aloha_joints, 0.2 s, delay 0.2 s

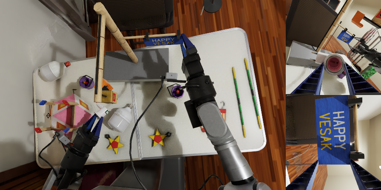R joints -14 -41 20 -95 65 4 -73, 559 -229 271, 93 36 -10, 11 -2 99, 74. L joints 41 21 -19 -125 -30 -21 21, 276 109 250, 90 -44 0, -36 -73 58, 46. Camera 284 -201 903, 11 19 -98, 0 -98 -19
[0.720, 0.370, -0.336, -2.179, -0.527, -0.367, 0.373, 0.44, -0.241, -0.712, 0.344, -1.653, 1.127, 0.078, -1.268, 0.71]

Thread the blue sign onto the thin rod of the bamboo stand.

[0.720, 0.370, -0.336, -2.179, -0.527, -0.367, 0.373, 0.01, -0.255, -0.725, 0.382, -1.663, 1.109, 0.116, -1.272, 0.32]
